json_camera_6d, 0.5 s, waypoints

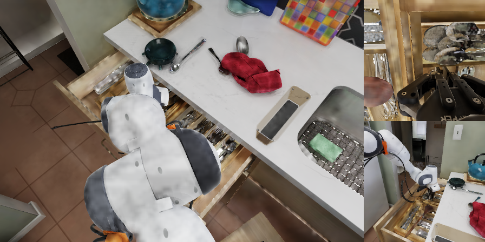R -135 -9 1036, 0 42 91, -72 -63 29, 12. Camera 952, -2 -49 -87
{"arm": {"position": [-0.135, -0.009, 1.036], "rotation": [-0.697, 0.651, -0.300, -0.717, -0.633, 0.293], "gripper": 0.012}}

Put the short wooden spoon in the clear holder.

{"arm": {"position": [-0.155, -0.024, 0.964], "rotation": [-0.697, 0.654, -0.294, -0.717, -0.632, 0.295], "gripper": 0.000}}
